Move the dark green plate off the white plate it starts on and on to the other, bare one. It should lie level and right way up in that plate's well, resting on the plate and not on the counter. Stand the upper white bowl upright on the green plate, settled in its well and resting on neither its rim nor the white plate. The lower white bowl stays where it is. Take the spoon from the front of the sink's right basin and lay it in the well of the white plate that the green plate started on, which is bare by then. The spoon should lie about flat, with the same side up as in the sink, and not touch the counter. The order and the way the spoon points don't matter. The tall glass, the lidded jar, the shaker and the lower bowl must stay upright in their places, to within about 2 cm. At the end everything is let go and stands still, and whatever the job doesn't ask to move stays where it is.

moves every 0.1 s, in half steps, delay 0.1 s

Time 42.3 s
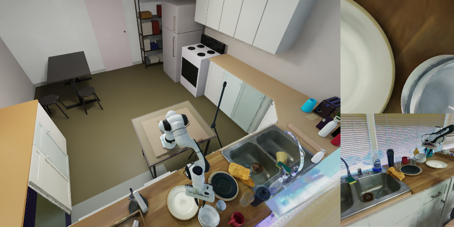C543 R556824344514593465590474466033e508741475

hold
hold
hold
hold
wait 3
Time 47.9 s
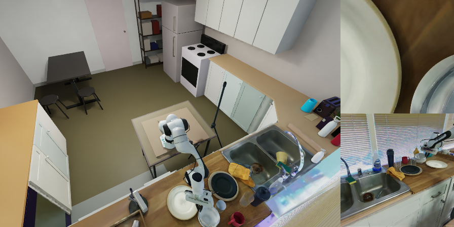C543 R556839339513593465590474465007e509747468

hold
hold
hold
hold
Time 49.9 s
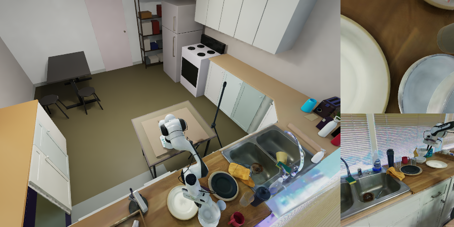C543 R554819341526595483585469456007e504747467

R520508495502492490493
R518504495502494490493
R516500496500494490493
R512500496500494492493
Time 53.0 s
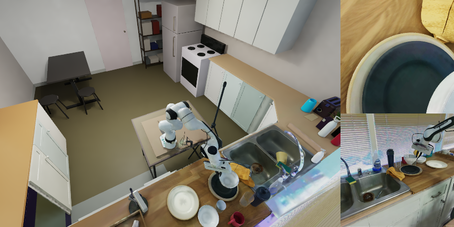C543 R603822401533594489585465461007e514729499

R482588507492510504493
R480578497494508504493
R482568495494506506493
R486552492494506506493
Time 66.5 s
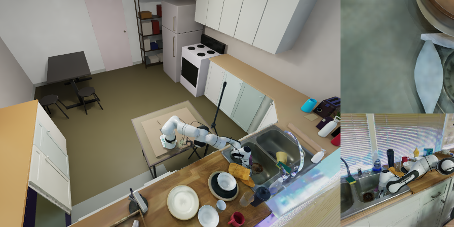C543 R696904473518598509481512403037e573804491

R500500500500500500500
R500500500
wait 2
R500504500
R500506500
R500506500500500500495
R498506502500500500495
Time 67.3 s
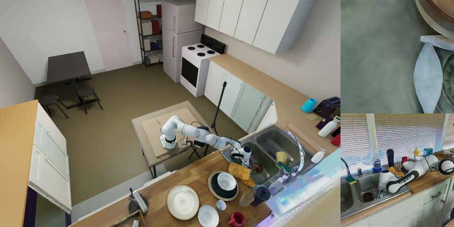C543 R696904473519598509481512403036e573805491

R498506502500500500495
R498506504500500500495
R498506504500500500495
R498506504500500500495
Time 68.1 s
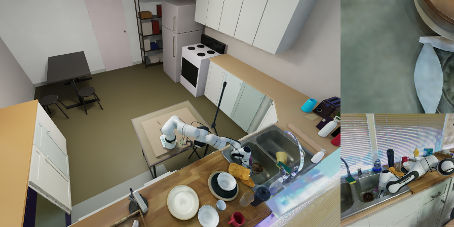C543 R696904473519598508481512403026e573805491

R496506504502500502508
R496506502
R496506502
R496506502
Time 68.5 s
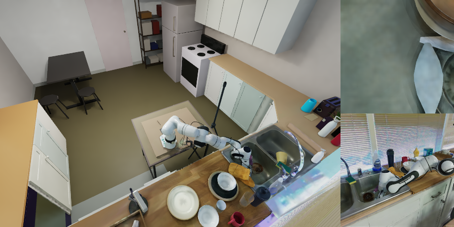C543 R696904473519598509481512403026e573805491

R496506502
R496506502
R496506502
R496506502
R496498502
R496490502
R496482502
R496474502
R496468502
R496462502
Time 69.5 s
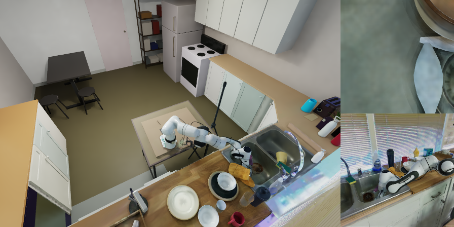C543 R696904473519598509481512403026e574806491

R496462502
R494464500
R494466500
R492468500
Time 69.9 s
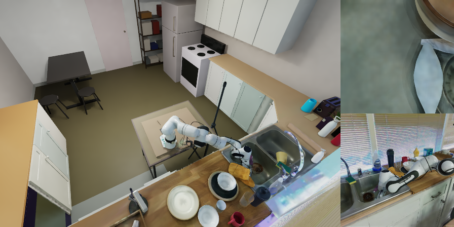C543 R697903473519598509481513403026e574805491

R492470500
R492470500
R492472500
R492480502
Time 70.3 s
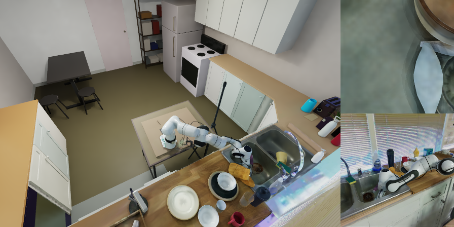C543 R697901473519598509481512403026e574804491

R490492500
R492500500
R494506498
R500506500
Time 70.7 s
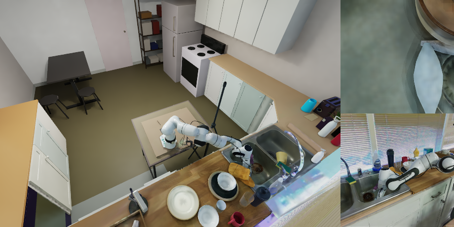C543 R696899473517598509482513403026e573801490

R504504500
R508500500
R508500500
R508500500
R508500498
R506502498
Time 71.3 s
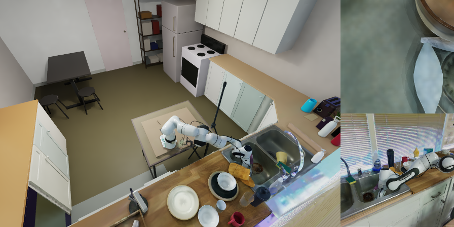C543 R695899473517598510482513403026e573801490

R504502498
R504502498
R504502498
R504502500
R504502500
R504502498
R504502498
R506480494
R508458490
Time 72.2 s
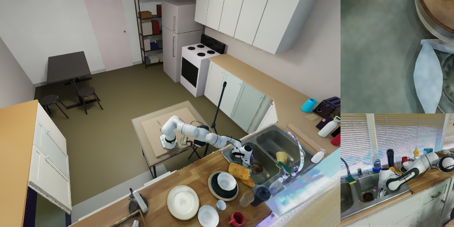C543 R696899473518598510481513403026e573801490

R506430488
R500406488
R490378492
R480358497502498504507
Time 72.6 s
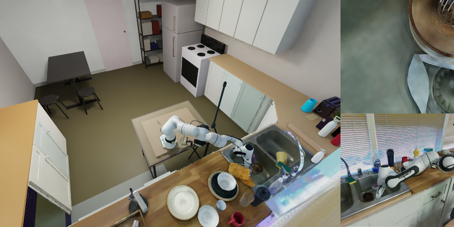C543 R699891471521598508481512403024e573798490

R466344505502498506500
R500500500500500500500
R500500500500500500507
R500534502
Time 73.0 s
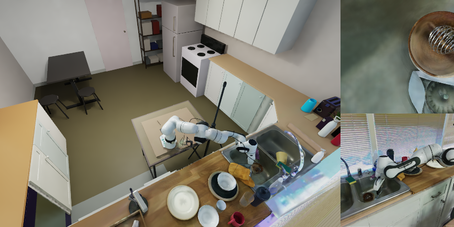C543 R701873470522597507481512403021e571789490

R502524502
R502506498500500500507
R502498496
R500496496
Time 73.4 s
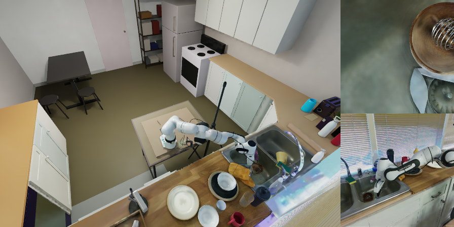C543 R701877470522597508481512403018e572791490

R498498498500500500507
hold
hold
R498500500500498500507
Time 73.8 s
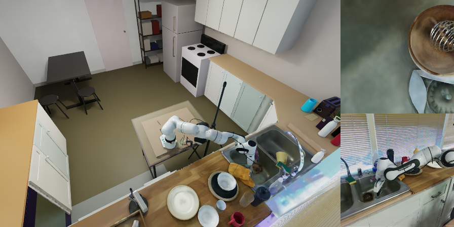C543 R701877470523597508480512403015e572791490

hold
hold
R498500500500498500507
hold
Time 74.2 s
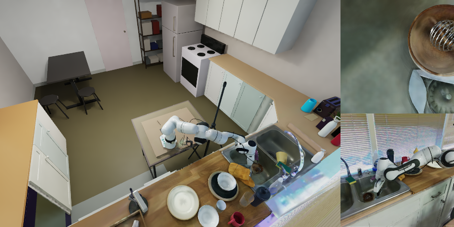C543 R701877470523597508480512403011e572791490

hold
R498500500500498500507
hold
hold
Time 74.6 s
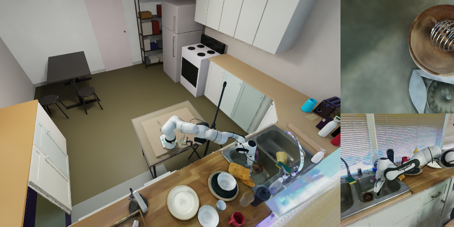C543 R701877470523597508481512403008e572791490

R498500500500500500507
hold
hold
R498500500500500500507
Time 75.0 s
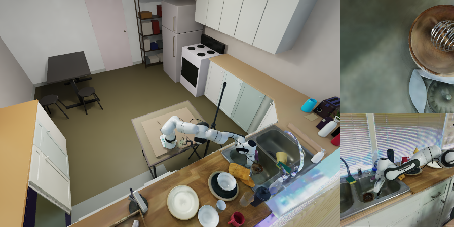C543 R701877470523597508481512403005e572791490

hold
hold
R498500500500500500507
hold
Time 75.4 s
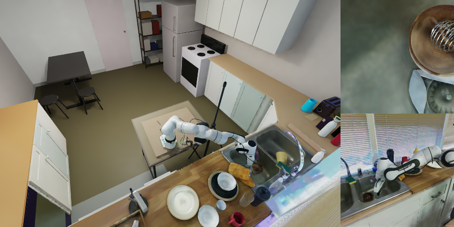C543 R701877470523597508481512403001e572791490

hold
R498498500500500502507
hold
R490516502500496502538
R484536504498492504538
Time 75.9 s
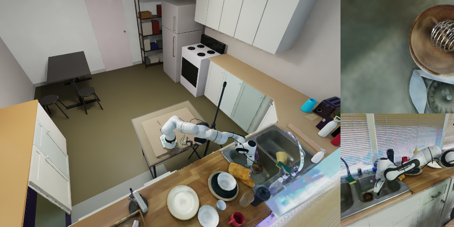C543 R701877470523597508481512403007e572791490

R474560507498486506524
R470576507498484506505
R476578507498484504500
R484578504498486502500
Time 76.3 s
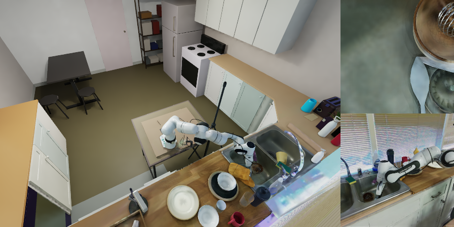C543 R697884471519598509487511401037e572792490

R494574502498492500500
R502572502
R506562500
R510552500
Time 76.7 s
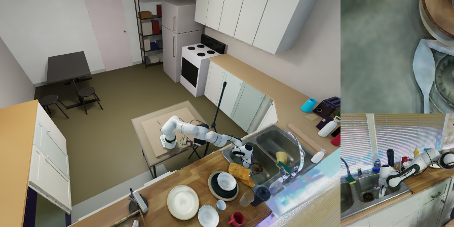C543 R693894472517598510490511401037e572795489

R514534498
R516520498
R518512495
R520508495
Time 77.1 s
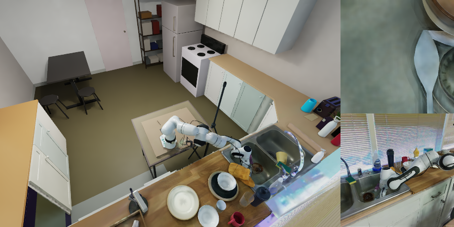C543 R693899472516598510491512401037e572797489

R520508495
R520508495
R518508495
R516504492
R512498488
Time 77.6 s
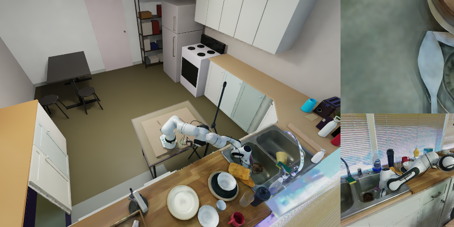C543 R694900473517598510492511401037e572799489

R510492488
R504490492
R500492496
R496496502
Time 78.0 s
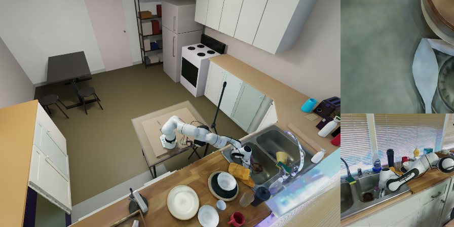C543 R696900471518598508491510401037e573801490

R494498504
R494500506
R496498504
R496498504
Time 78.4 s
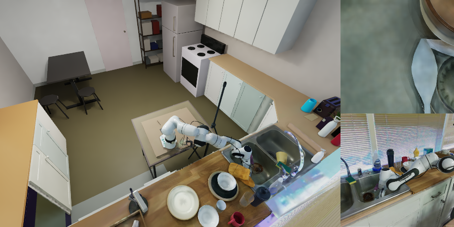C543 R695900471518598508491510401037e573801490

R496498504
R498498502
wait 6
R496504500500498500500
R496510498
R496514498502496500500
R498516498
R498518498
R500522498
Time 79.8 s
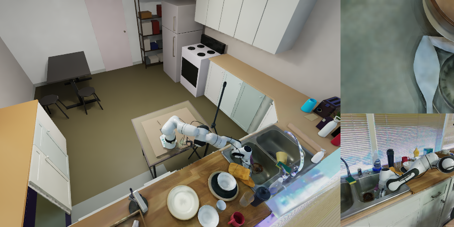C543 R695901472517598509492510401037e573801490

R502522498
R504524498
R506522496
R508522494
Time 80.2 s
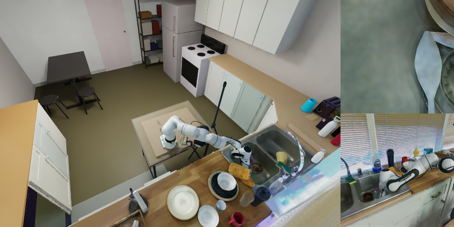C543 R694902472516598509492510401037e573802490

R510522494
R510522494
R512522492
R514522492
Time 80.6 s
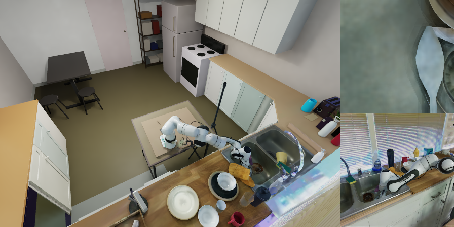C543 R693904472516598509492511401037e573803490

R514522494
R500500500500500500500
R500500500
hold
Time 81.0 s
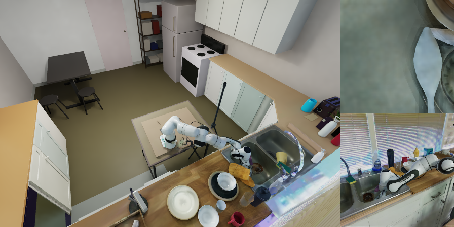C543 R694904472516598509492511401037e573803490

hold
R500504500
R500506500
R500506500500500500495
R500506500500500500495
R500506500500500500495
R500506500500500500495
R500506500500500500495
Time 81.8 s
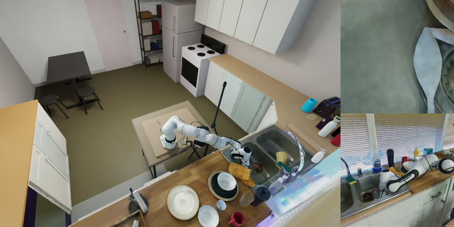C543 R694904472516598509492511401031e573803490

R500506500500500500495
R500506500500500500495
R500506500500500500495
R500506500500500500495
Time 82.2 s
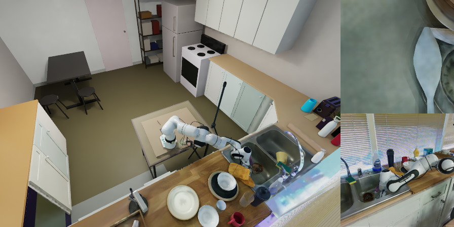C543 R694904472516598509492511401025e573803490

R500506500500500500495
R500506502500500500495
R500506502500500500508
R500506502
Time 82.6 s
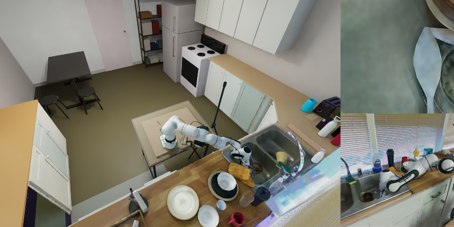C543 R694904471516598509492511401025e573803490

R500506502
R500506502
R500506502
R500506502
R500506502
R500506502
R500496500
R498486498
R492474498502492500500
R488462496504486500500
R482450497508476500500
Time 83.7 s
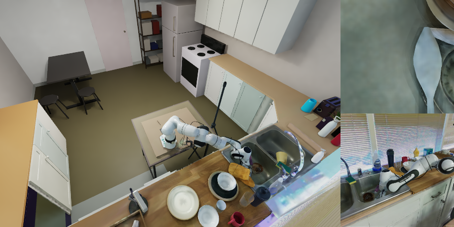C543 R694904471516598509493510401025e573803490

R478440497512472500500
R478426503514476500500
R482418505512484500500
R486408510508490500500
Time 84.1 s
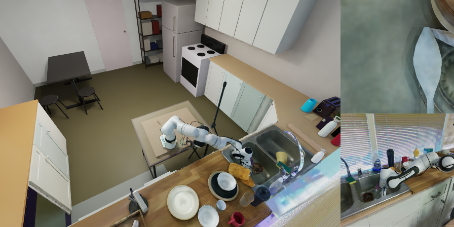C543 R692898470514598513504513401025e572800488

R488402516506494500500
R491396520
R489394522504500500500
R485378522500506500500
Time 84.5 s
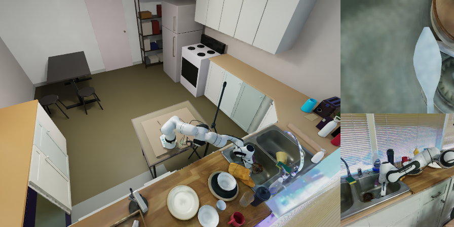C543 R692887470514598514506513401025e570792487

R481362525498510500500
R475348529496514502500
R467338533496516502500
R459332535498516502500
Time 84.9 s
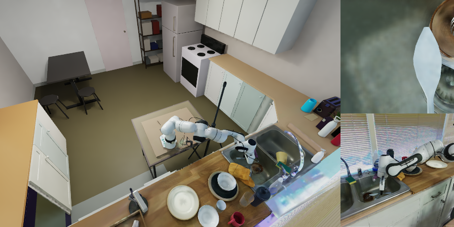C543 R693869472516598511502511401025e567780488

R453330535500516502500
R443334532502516502500
R437338528502518502500
R418358512502518502500
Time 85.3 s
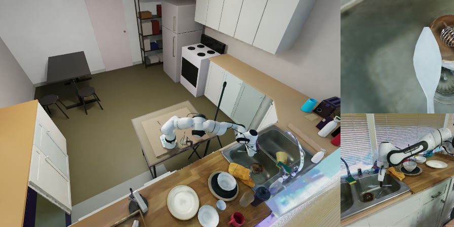C543 R690844477517598508495509401025e561764491

R402376499502518502500
R369406476500520502500
R345428459498522502500
R322454443496524502500
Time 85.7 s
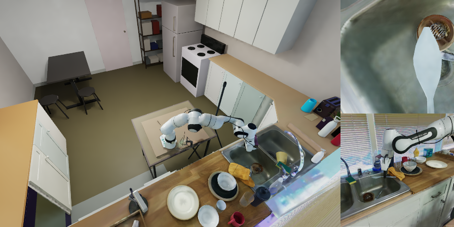C543 R678826475517598507487510401025e550750494

R314472433494524500500
R308484432494522500500
R308488432492520500500
R312490429492518498500
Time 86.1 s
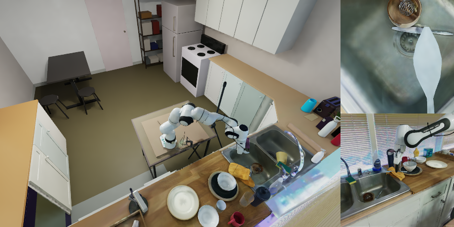C543 R654822463516599505474509404025e533736499

R316488429490518498500
R318486427490518498500
R318484427490518498500
R322484425490520496500
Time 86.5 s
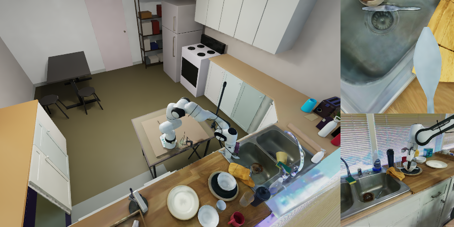C543 R628822451514599502465507407025e520728509

R326486423490520496500
R332488419490520496500
R335490417490520496500
R341492413490520496500
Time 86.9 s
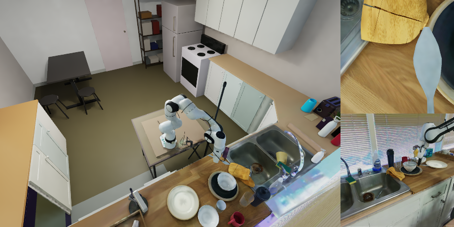C543 R602821437514599498455505411025e512724518

R345494408490520496500
R351496402490522496500
R357498398490522496500
R363500392490524498500
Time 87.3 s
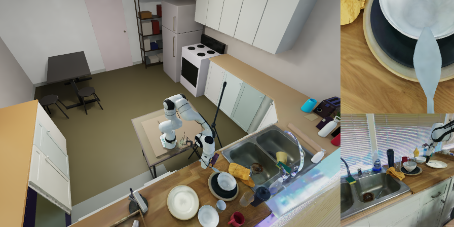C543 R578821421513599494444502417025e508724521

R367504386490524498500
R374510376490524500500
R380516363490524502500
R388520351490524504500
